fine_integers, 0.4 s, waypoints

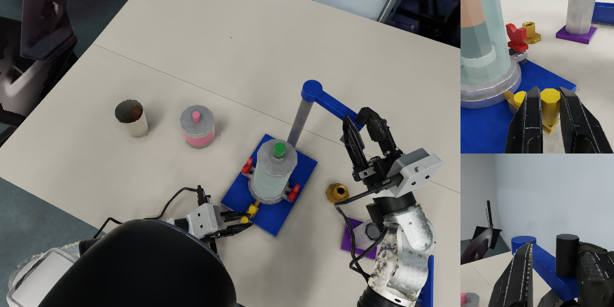R 390 -70 277, 55 77 31, 81 -58 0, 30. L 230 11 49, 68 -71 -16, -72 -69 0, 13. Camera 92 -37 697, 34 21 -92, 52 -85 0
38998,-6953,27684,-13445,-6880,-18427,2962,23009,1137,4902,18996,-8094,16216,1288

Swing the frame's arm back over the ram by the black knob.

34722,-4415,28061,-13821,-6321,-19228,2948,23543,2833,4765,19128,-8115,16111,630
